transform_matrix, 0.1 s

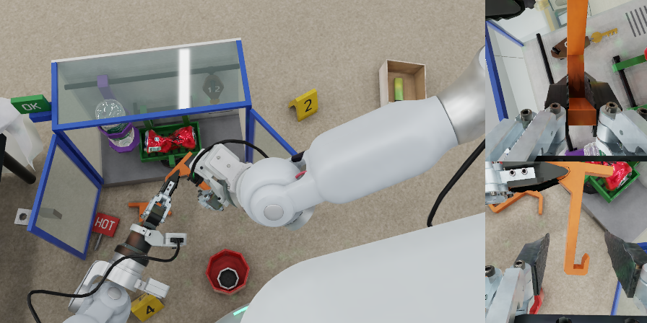R 412 55 245, 41 29 -86, 64 -76 5, 50. L 455 110 226, 77 -64 0, 22 26 -94, 14. Camera 103 66 1172, 34 -9 -94, -25 -97 0
right matrix: 0.646 0.642 0.413 0.412 0.576 -0.765 0.289 0.055 0.502 0.051 -0.864 0.245; gripper: 0.050
left matrix: -0.601 0.222 0.768 0.455 -0.723 0.259 -0.641 0.110 -0.342 -0.940 0.005 0.226; gripper: 0.014

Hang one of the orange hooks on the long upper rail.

right matrix: 0.395 0.756 0.522 0.373 0.719 -0.608 0.337 0.025 0.572 0.242 -0.784 0.243; gripper: 0.056
left matrix: -0.566 0.099 0.818 0.468 -0.816 0.075 -0.574 0.113 -0.118 -0.992 0.038 0.225; gripper: 0.000
